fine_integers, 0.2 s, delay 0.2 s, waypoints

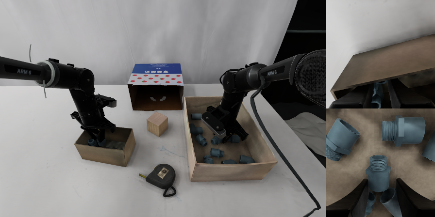R 373 -227 23, 0 0 -100, 87 50 0, 37. L 347 201 49, -2 0 -100, -40 -92 1, 19. Camera -33 -29 482, 77 1 -63, 1 -100 -1
37318,-22747,2331,15685,27175,18,3723,34671,20054,4940,30757,-6371,-365,1869

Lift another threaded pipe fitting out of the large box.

36764,-22681,1964,15732,27358,-122,3587,34672,19952,4565,30666,-6342,-130,0
